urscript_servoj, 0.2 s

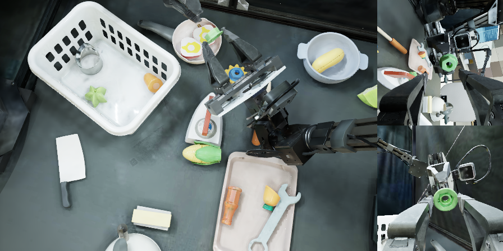R joints -15 32 34 20 -98 -11, 199 4 217, 53 69 49, 78 -62 3, 32. L joints 56 22 7 -79 79 42, 240 49 223, -49 -84 -25, -35 -7 93, 43. Camera -117 -24 719, 30 7 -95, 24 -97 0
servoj([-0.2666, 0.5618, 0.5903, 0.3574, -1.7114, -0.1919]) # right
rq_move(122) # right
servoj([0.9815, 0.3810, 0.1189, -1.3830, 1.3774, 0.7296]) # left
rq_move(74) # left

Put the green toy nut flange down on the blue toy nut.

servoj([-0.2715, 0.5671, 0.5864, 0.3618, -1.7160, -0.1931]) # right
rq_move(174) # right
servoj([0.9822, 0.3684, 0.1160, -1.3898, 1.3812, 0.7347]) # left
rq_move(78) # left
